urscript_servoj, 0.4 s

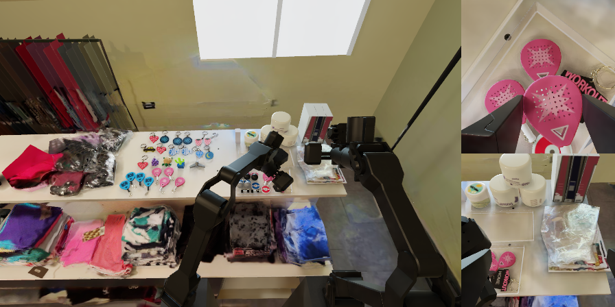R joints -1 70 74 -44 -1 1, 353 -231 293, 78 0 -63, -1 -100 -2, 86. L joints -35 131 108 -42 9 18, 430 -103 62, 26 -37 -89, -82 -57 0, 39. Camera -128 62 820, 67 2 -74, -1 -100 -3
servoj([-0.0142, 1.2138, 1.2988, -0.7656, -0.0115, 0.0162]) # right
rq_move(0) # right
servoj([-0.6071, 2.2866, 1.8879, -0.7322, 0.1598, 0.3166]) # left
rq_move(138) # left

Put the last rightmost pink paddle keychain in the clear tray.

servoj([-0.6402, 2.3505, 1.9768, -0.7628, 0.1749, 0.3494]) # left
rq_move(154) # left
